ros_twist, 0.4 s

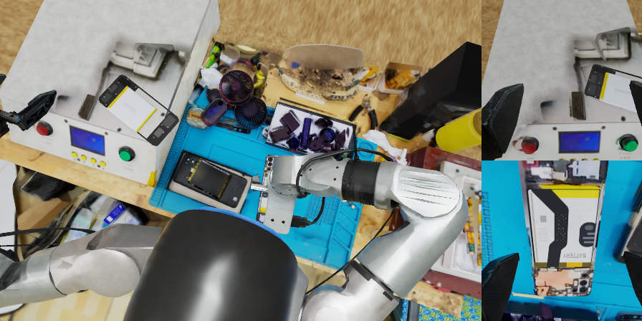R 172 -44 55, -6 0 -100, -16 99 1, 81. L 163 385 268, 85 0 -53, 0 -100 0, 82. Camera 88 7 702, 18 6 -98, 34 -94 0

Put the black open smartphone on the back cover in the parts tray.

right_twist: {linear: {x: -0.004, y: -0.012, z: -0.075}, angular: {x: 0.00, y: 0.00, z: 0.00}}
right_gripper: {position: 0.082}
left_twist: {linear: {x: 0.000, y: 0.000, z: 0.000}, angular: {x: 0.00, y: 0.00, z: 0.00}}
left_gripper: {position: 0.082}
